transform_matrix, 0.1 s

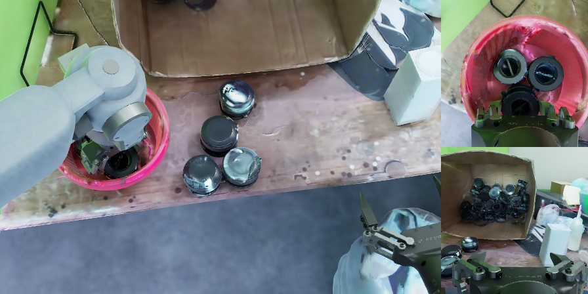R 421 -219 151, 95 12 -28, 13 -99 0, 103. L 545 173 37, 14 8 -99, 48 -88 -1, 60. Camera 117 51 967, 42 -4 -90, -9 -100 0
right matrix: 0.274 0.125 0.954 0.421 0.031 -0.992 0.121 -0.219 0.961 -0.003 -0.276 0.151; gripper: 0.103
left matrix: 0.866 0.480 0.136 0.545 0.474 -0.877 0.081 0.173 0.158 -0.005 -0.987 0.037; gripper: 0.060

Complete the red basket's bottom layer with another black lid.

left matrix: 0.868 0.479 0.136 0.546 0.472 -0.878 0.077 0.171 0.156 -0.002 -0.988 0.030; gripper: 0.046
